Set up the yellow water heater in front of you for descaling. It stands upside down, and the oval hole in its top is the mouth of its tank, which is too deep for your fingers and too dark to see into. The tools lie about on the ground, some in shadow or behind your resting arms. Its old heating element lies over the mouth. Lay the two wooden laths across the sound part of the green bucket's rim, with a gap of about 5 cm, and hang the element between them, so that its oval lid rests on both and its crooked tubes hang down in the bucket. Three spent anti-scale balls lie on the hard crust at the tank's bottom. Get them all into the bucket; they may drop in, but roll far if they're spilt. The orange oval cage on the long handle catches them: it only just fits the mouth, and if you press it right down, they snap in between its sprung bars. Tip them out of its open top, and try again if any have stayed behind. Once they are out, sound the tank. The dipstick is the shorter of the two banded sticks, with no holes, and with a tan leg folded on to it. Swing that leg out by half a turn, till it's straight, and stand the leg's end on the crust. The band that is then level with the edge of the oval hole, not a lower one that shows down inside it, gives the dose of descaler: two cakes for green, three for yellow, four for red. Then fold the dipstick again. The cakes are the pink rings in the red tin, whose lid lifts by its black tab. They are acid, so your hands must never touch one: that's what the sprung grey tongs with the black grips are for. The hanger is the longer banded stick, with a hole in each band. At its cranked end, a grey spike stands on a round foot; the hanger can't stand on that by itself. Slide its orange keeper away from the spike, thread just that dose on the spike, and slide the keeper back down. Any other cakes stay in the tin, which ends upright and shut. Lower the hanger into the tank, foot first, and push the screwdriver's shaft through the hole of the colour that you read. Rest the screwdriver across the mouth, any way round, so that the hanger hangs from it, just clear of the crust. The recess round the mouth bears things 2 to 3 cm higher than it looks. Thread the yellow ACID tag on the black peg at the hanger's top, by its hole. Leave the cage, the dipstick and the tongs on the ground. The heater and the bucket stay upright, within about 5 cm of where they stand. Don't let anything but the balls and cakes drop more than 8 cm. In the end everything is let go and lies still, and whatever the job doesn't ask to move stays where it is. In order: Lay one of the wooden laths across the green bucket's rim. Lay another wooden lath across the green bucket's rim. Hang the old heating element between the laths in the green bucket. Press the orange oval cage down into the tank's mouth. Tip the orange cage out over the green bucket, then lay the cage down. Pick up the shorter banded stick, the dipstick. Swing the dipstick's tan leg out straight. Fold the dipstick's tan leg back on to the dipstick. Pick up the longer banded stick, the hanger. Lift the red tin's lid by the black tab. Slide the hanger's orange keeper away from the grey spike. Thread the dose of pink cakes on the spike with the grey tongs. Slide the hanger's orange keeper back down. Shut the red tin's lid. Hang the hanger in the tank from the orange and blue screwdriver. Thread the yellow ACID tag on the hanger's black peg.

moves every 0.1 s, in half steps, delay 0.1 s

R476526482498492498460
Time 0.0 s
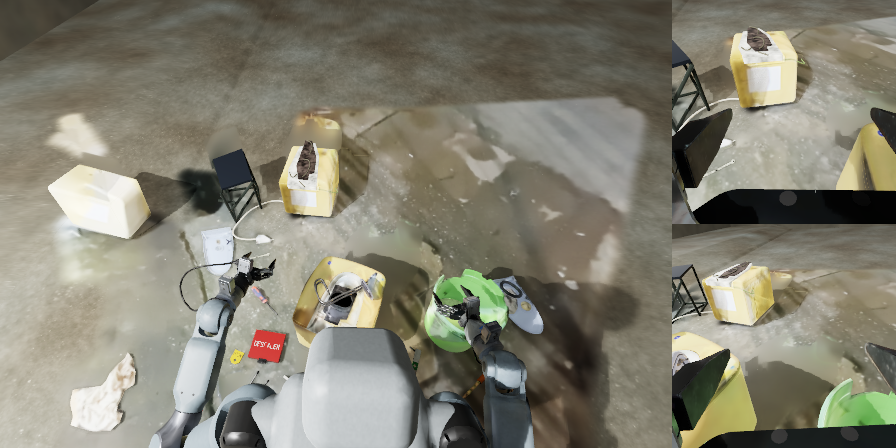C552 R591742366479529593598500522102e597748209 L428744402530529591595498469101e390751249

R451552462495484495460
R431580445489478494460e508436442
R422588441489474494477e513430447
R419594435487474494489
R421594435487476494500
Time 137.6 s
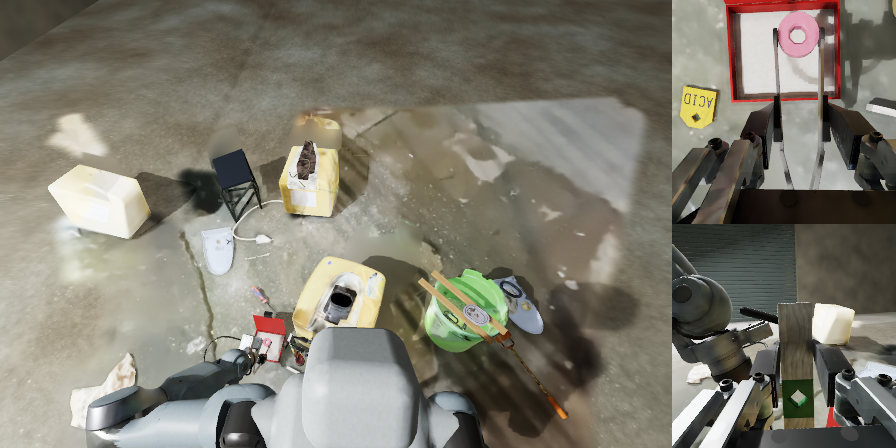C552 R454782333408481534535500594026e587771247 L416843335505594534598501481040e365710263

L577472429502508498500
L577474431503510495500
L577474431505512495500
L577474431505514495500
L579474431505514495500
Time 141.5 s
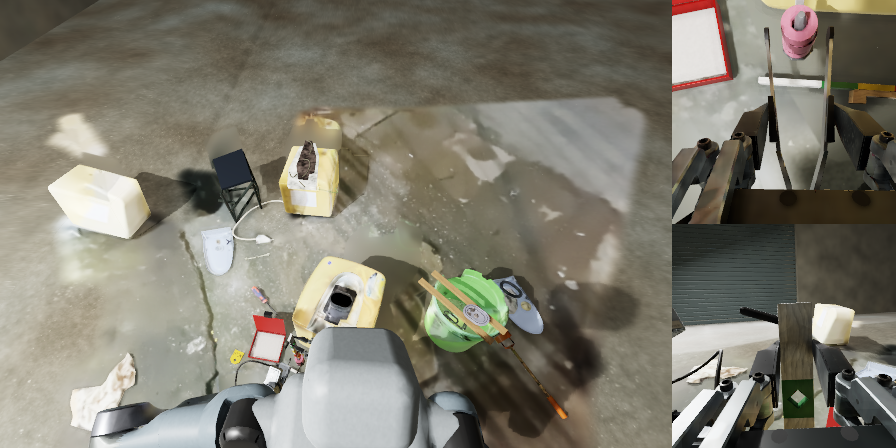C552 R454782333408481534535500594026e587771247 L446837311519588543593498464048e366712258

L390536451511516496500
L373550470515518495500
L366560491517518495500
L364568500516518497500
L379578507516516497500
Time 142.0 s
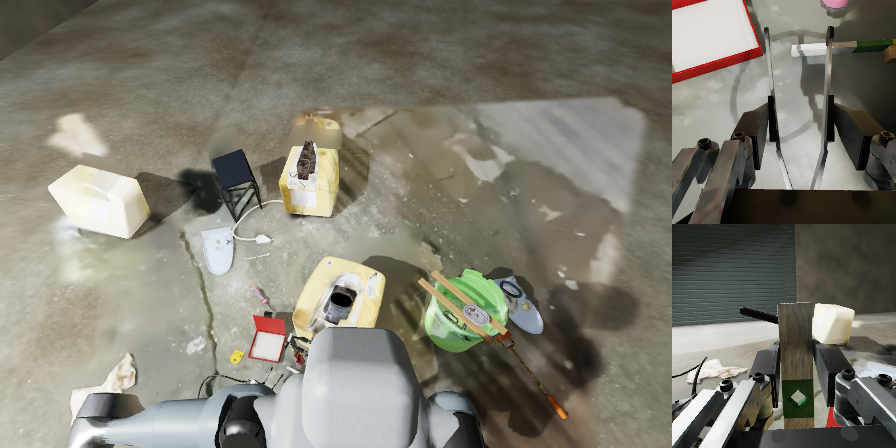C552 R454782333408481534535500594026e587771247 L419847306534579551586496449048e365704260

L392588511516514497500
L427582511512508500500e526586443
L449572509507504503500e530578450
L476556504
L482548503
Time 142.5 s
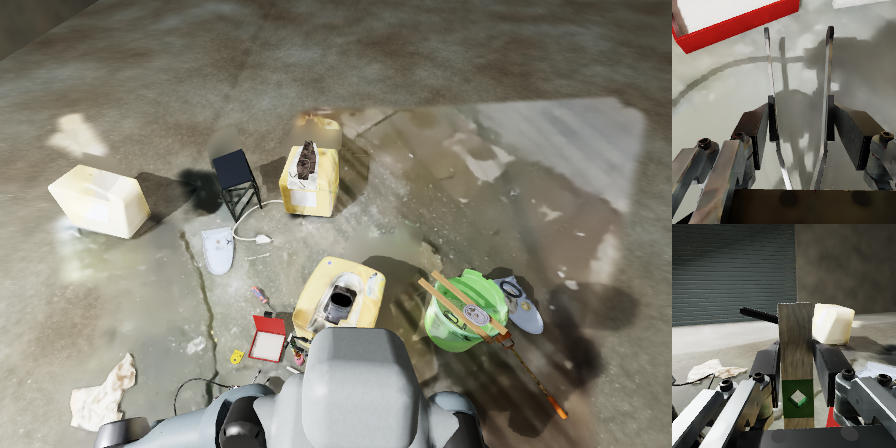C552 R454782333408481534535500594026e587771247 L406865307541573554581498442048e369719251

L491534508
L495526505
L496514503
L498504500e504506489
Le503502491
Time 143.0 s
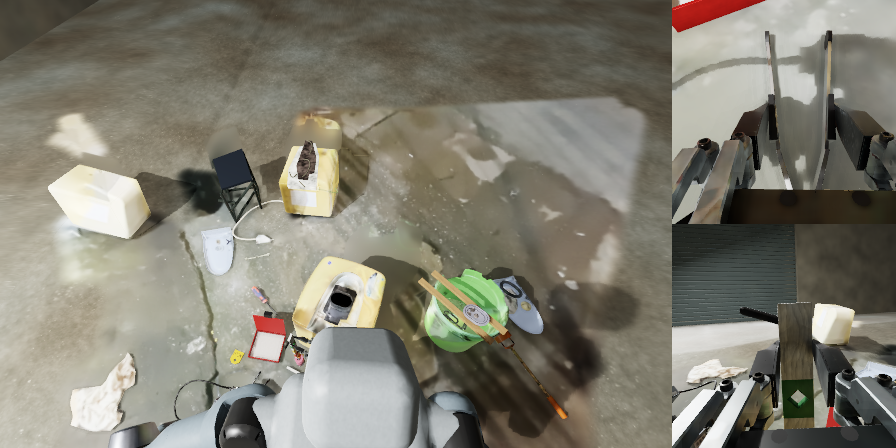C552 R454782333408481534535500594026e587771247 L405871308540573555581499442048e373727248

L497502496
L499502496
L499502496
L499502496
L499502496
L499502496
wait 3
L500502498500500500526
L500502498500500500526
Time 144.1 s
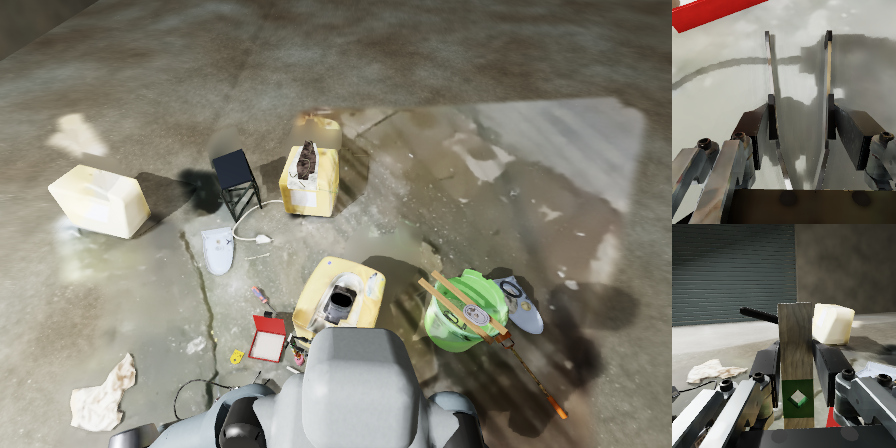C552 R454782333408481534535500594026e587771247 L405871308540573555581499442052e373727248

L500500500500500500518
L501496506500500500505
L501496506
L501496506
L501498504
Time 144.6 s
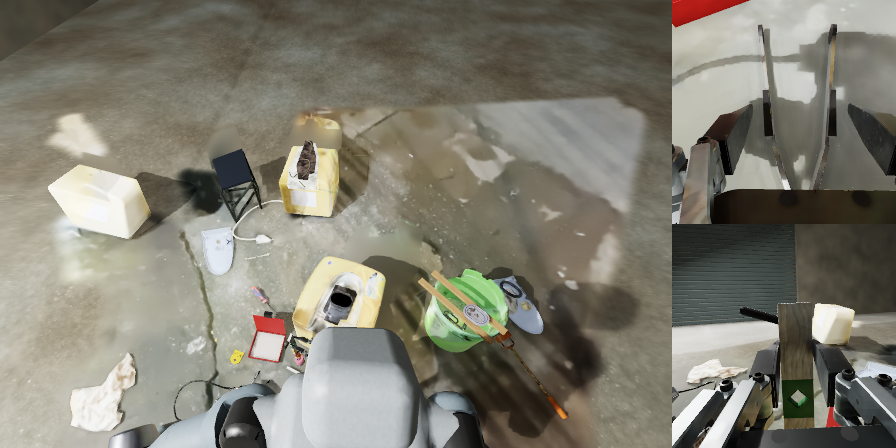C552 R454782333408481534535500594026e587771247 L405872307540574554581499442074e372726248

L495464495
L490432488
L503412485502498498476
L524406488503496495476
L560406497505492495483e479424520
L585408511507488495500e485438519
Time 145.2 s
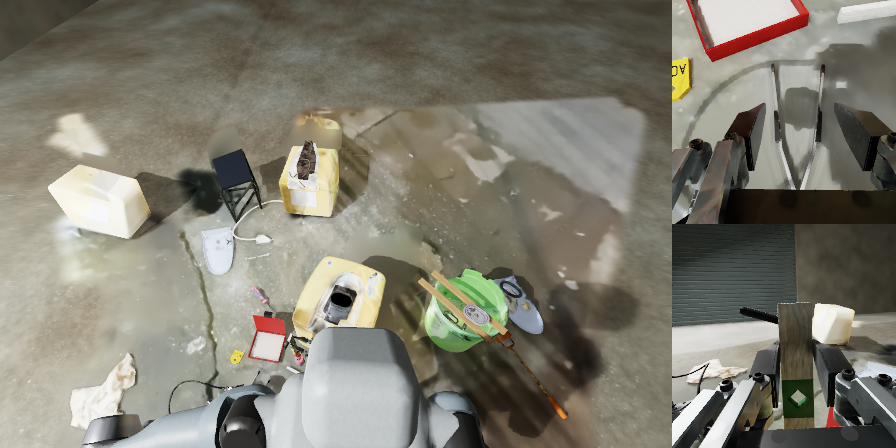C552 R454782333408481534535500594026e587771247 L404853307538572558584501445052e366710253

L611414519506486491500
L614422524507488493500
L617426530507488493500
L615428530507488493500
L613428533509488492500
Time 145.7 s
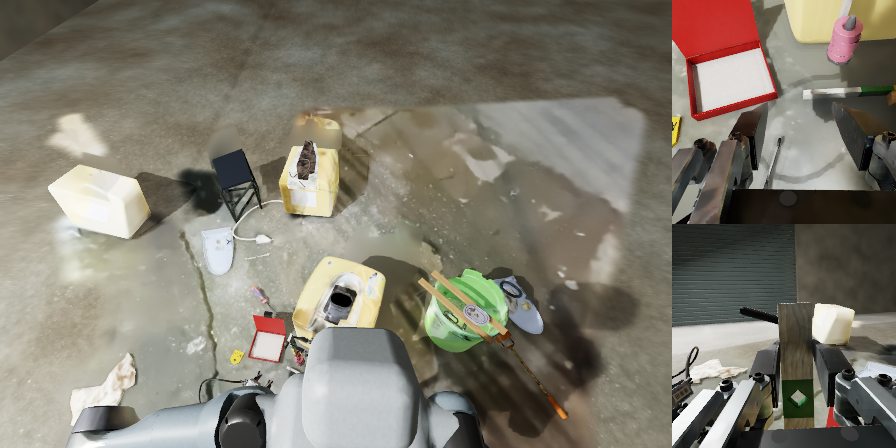C552 R454782333408481534535500594026e587771247 L428833313532567568590502456050e364702255

L611430533507486493500
L591444531507490493500
L572452528507494495500e515532457
L533476514e509518472
L511488506
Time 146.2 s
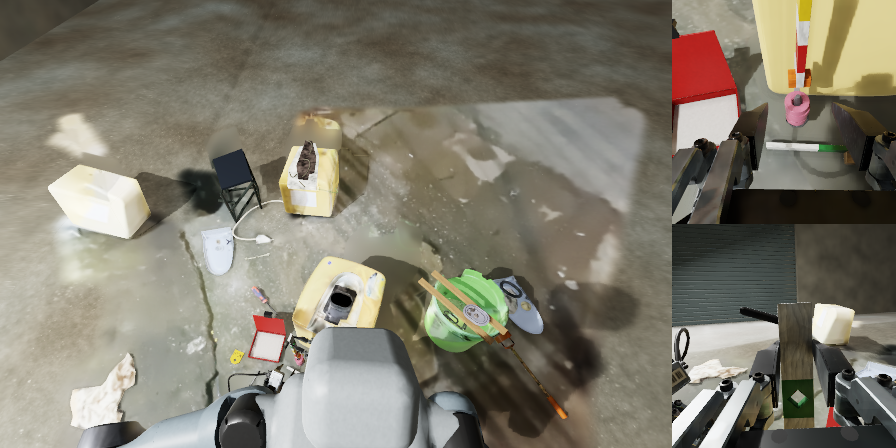C552 R454782333408481534535500594026e587771247 L450820320528562574593500464050e367709248

hold
hold
hold
L510524525498500500500
L519548549498498498500
L517542560
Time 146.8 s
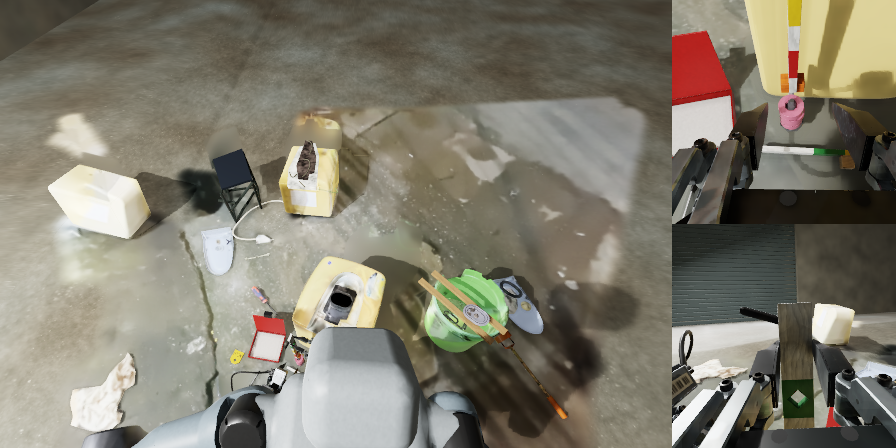C552 R454782333408481534535500594026e587771247 L452823323528562573593499464050e368713245

L510534547
L509528537
L508528535
L504516522500500500460
L501504508500500500460
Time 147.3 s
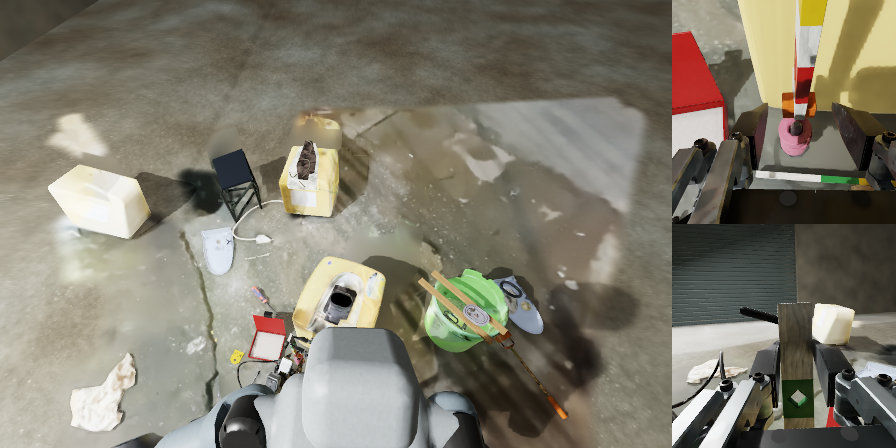C552 R454782333408481534535500594026e587771247 L455831333528562574594499465039e374726241

L500502502500500500461
L500502502500500500475
L500502500500500500475
L500500500500500500475
L500512500
L500522500
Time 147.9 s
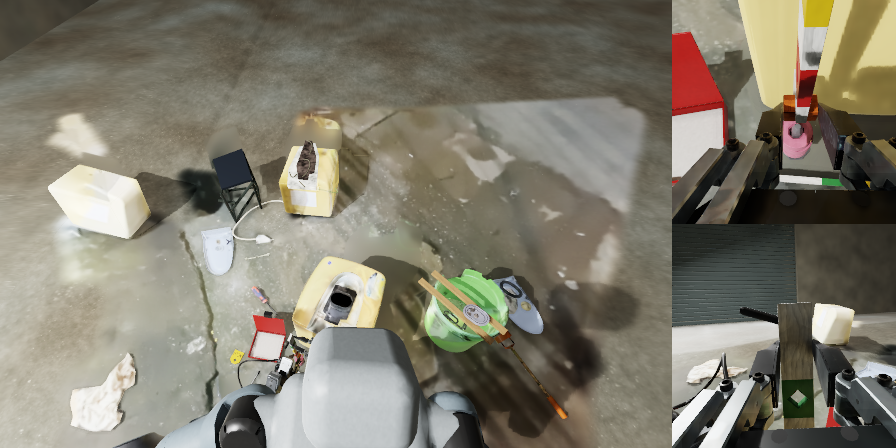C552 R454782333408481534535500594026e587771247 L455831333528562573594499465026e374727241

L500528500
L500528500
L500526500
L500526500
L500516500
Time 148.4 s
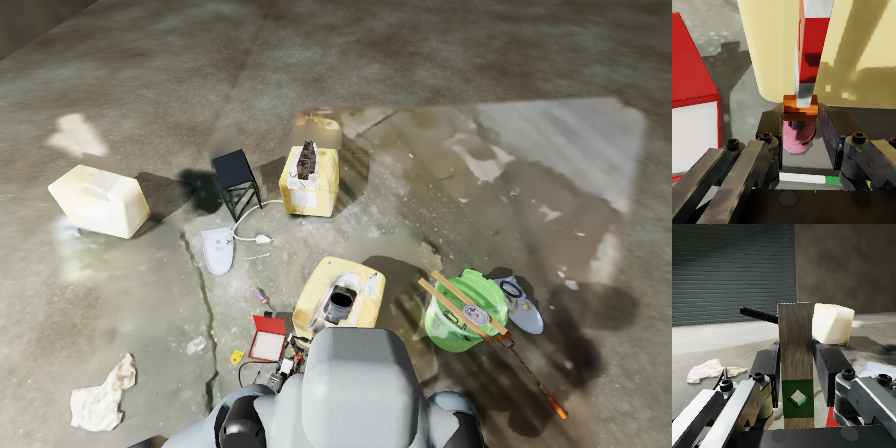C552 R454782333408481534535500594026e587771247 L455837333528562573594499465026e377731240

L498506500
R500494498 L498504498500500500521
R500496498 L498502498500500500521
R500496500 L498502498498500502518
R500506500 L500500500500500500506
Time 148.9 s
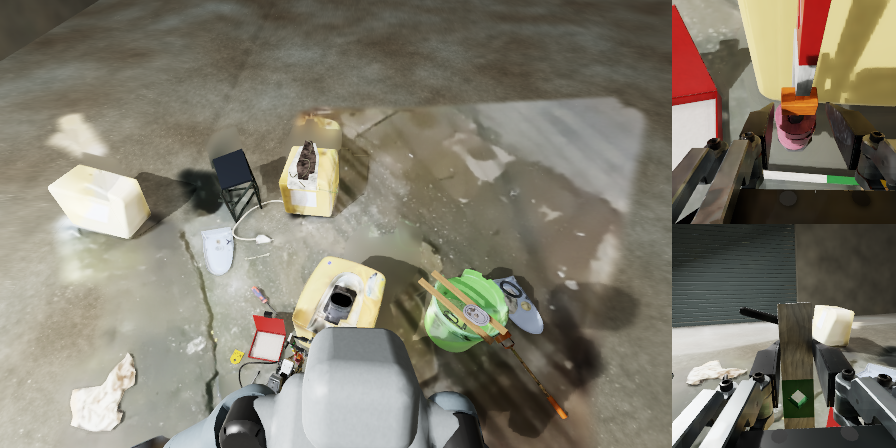C552 R454781333408481534535500594026e587771247 L455839333528562573594499465043e378732240

R500506500
R500506500
hold
L492484479
L485466460
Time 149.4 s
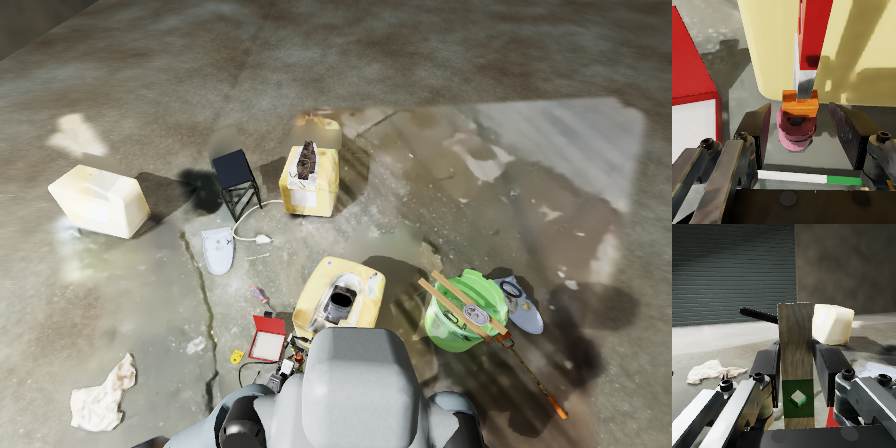C552 R454782333408481534535500594026e587771247 L455838333528562574594499465046e377731240

L486466456
L491470461
L496482478
L501494492
hold
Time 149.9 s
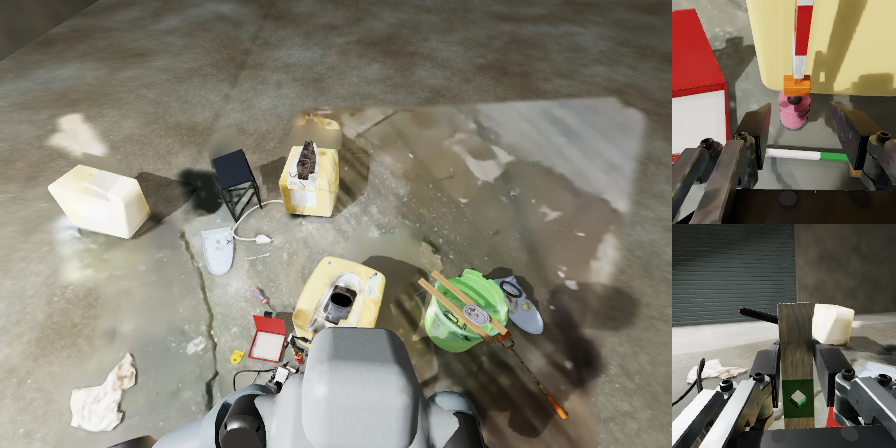C552 R454782333408481534535500594026e587771247 L452832325528562573594499465045e372722240

hold
hold
hold
L465486522494500501460
L430474543490502502460
R500466500 L421462581491502504466
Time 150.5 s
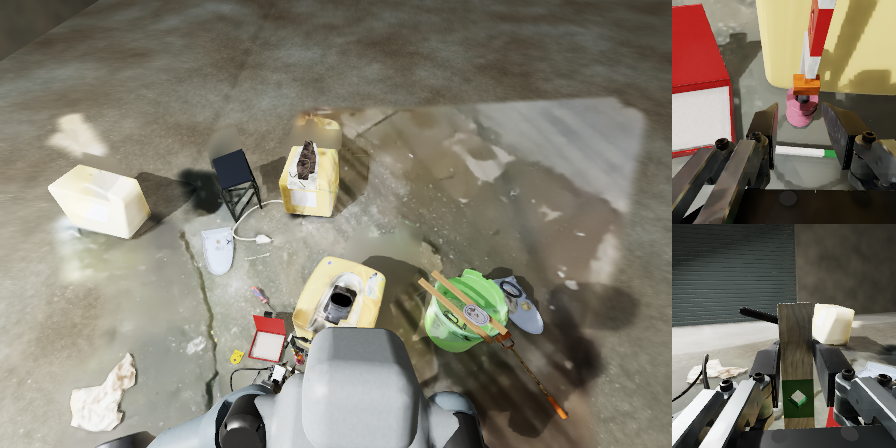C552 R454782333408481534535500594026e587771247 L447831327528565571594497466024e370718244

R500432500 L428462598488498502486
R510396510495504505490 L442460622491494504500
R520388519490508510490 L450462633491494506500
R528382521488508512490e505492471 L459464637491492506500
R533384525484510511490e498494468 L458468643491490508500
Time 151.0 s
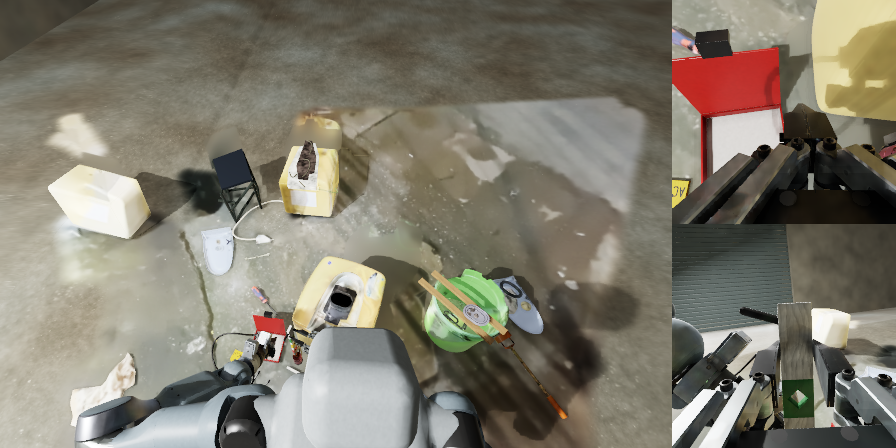C552 R456764335409481538537508593026e590770245 L431824352523575563595496470000e366709258

R540380530484512511490 L467480644489486506500
R542380529486510513490 L465490648489484506500e544622541
R546386532490510510490 L466522628489486506500
R549390536491512508490 L462552606489486506500
R554392541493512505490e486506502 L472560548491492504500
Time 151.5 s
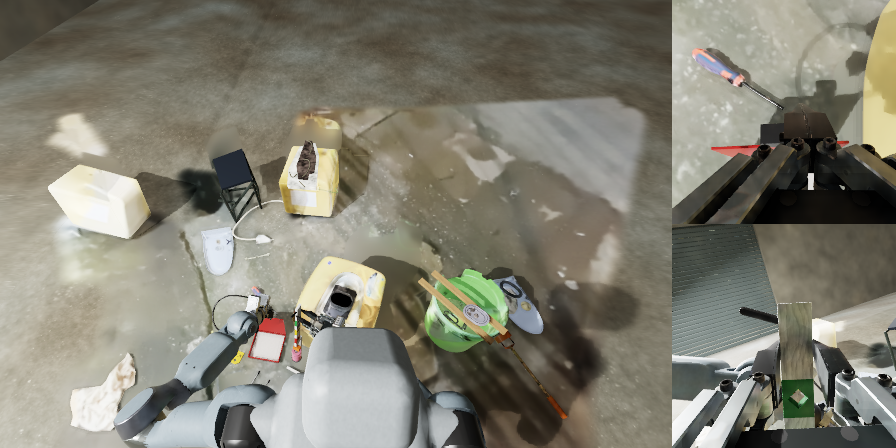C552 R465737343415481548543525586026e590769241 L422826384511583555598500480000e373731265

R557394545497512505490e478512512 L483550507e501496528
R562396554502516502490 L490540477e484472513
R563404558504516499490 L490530467
R566412563509516496490 L490518457496500501500
R571420569513518492490 L492516443492500501500
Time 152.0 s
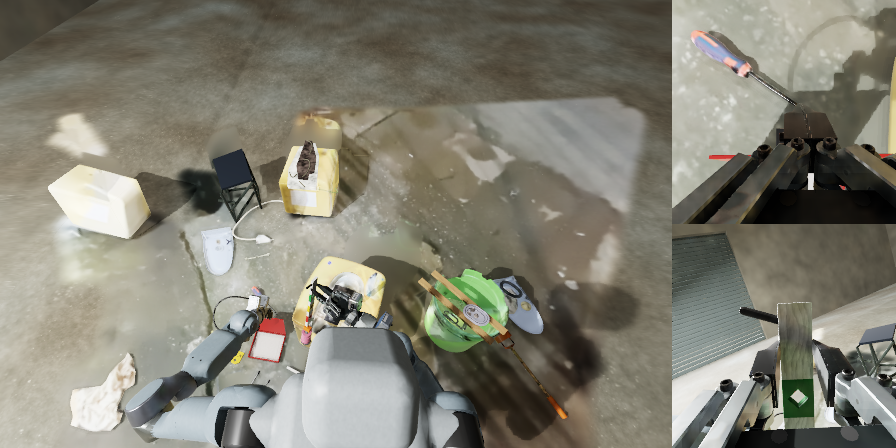C552 R479715355421482558553528580026e587771247 L419835384509584553599500483000e375733270

R575442578518522487490 L489516427486500502500
R576454584524524484490e549482569 L490516419484500503500e475450494
R567492580525522479490e563474548 L488518409482500503500e475444496
R557514569525520479490 L486524401478502504500
R532532541514510487490 L488540400480502502500
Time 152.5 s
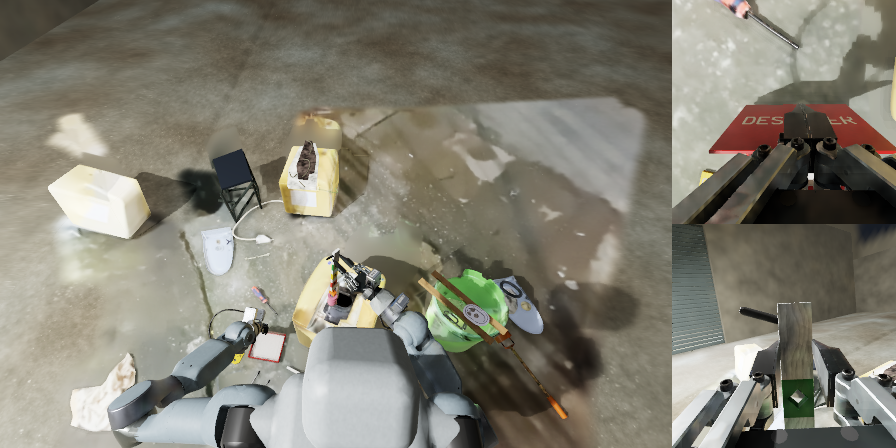C552 R496705374430481569569506572026e594769260 L415839365507591542599500484000e370724267

R516534520505504495490 L487552403482500503500
R507522507 L489564417484500503500
R502510502 L492568434488500502500
L492566455492500501500
L491564463492500499500e509522506
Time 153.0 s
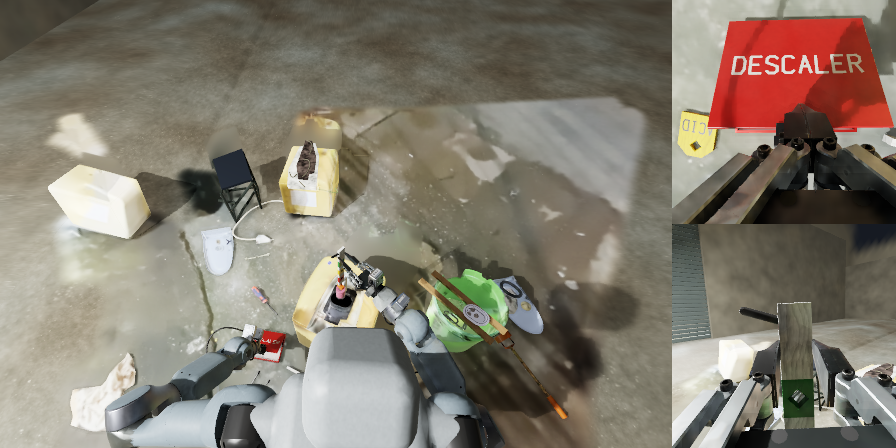C552 R500710379432481570572500570026e597768259 L413853346505595530599501483000e369723265

L492552477e508520511
L492542489
L497532494
L497528496
L498524498
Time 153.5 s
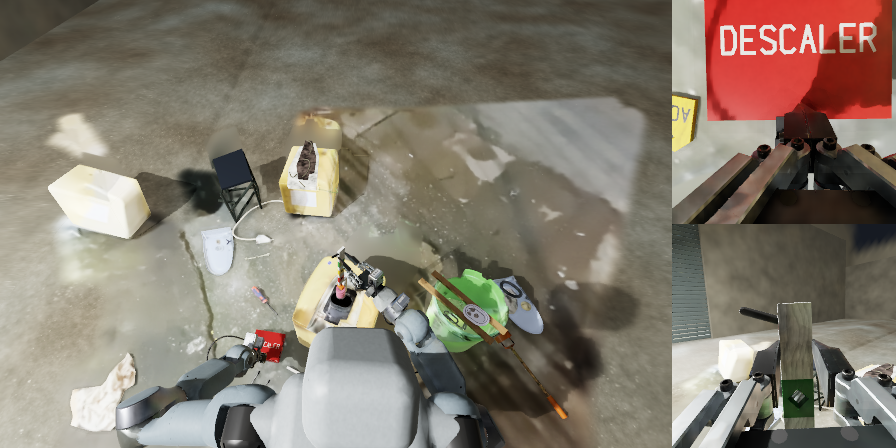C552 R500710379432481570572500570026e597768259 L411865341505596528599500483000e372728266

L498522500
L498512500
Le500498510
L500470502e488472510
L498436502498498502500
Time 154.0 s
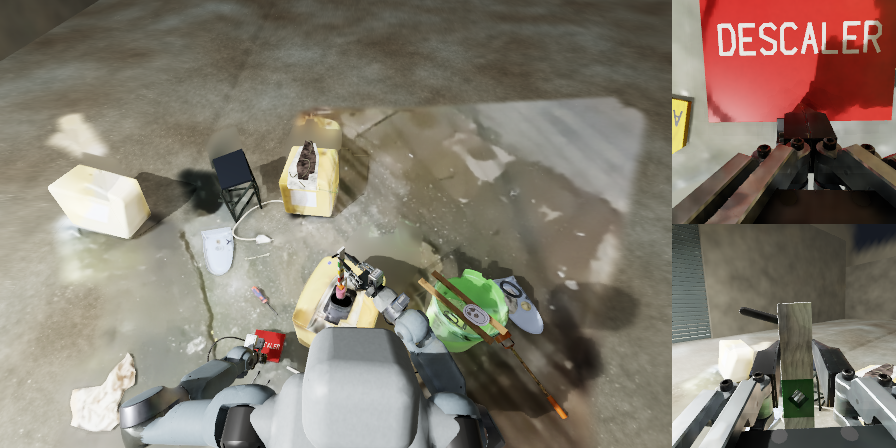C552 R500710378432481570572500570026e597768259 L411866341505596528599500484000e372729266

L497416541504488501540
L499418573508476499540
L491432599508468501540
L484440619511466502528
L486452626513466502515
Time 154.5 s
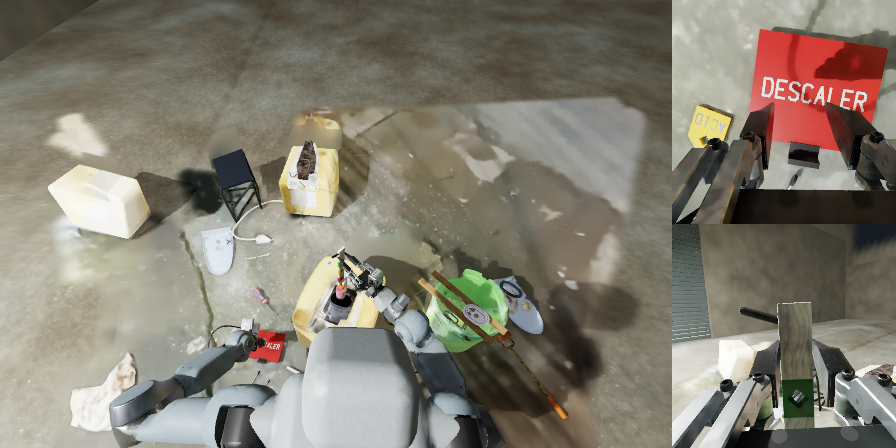C552 R500710378432481570572500570026e597768259 L408849355497595531600502503044e371725269

L480458625511464502507
L480464625510464500500e537550558
L476464630511464502500e541546570
L474470629509464505500
L480474627508464501500
